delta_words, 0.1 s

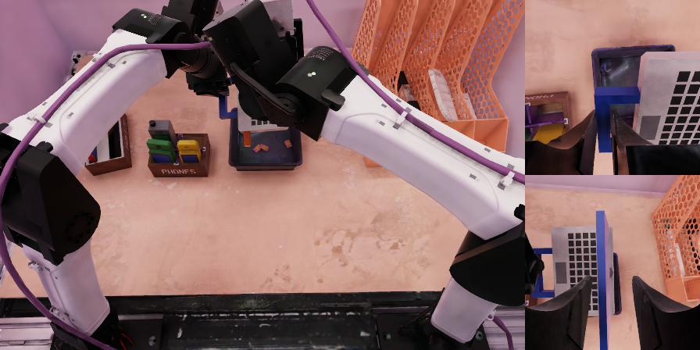R 28 396 422, 12 37 92, 98 -17 -6, 40. L -83 505 478, 19 79 58, 98 -20 -4, 14. Camera 701, 0 88 48, 100 0 0

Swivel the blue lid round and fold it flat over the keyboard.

R left 7 down 16 away 7 tipnear 1 ccw 1 tipright 1 close 1 L close 14
